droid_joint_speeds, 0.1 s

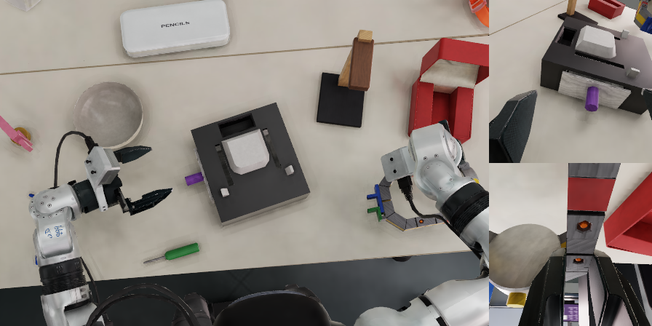R joints -79 -86 82 -6 -17 30 80, 261 -343 88, 2 -49 -87, 100 4 0, 16. L joints -30 45 4 15 -28 26 -76, 304 145 96, 30 -91 -27, -90 -37 25, 83. Camera 93 22 938, 24 -3 -97, -12 -99 0

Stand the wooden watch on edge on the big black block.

[-0.24, -0.13, -0.09, -0.65, -0.16, -0.70, -0.02, 1.00, 0.00, 0.00, 0.00, 0.00, 0.00, 0.00, 0.00, 0.00]
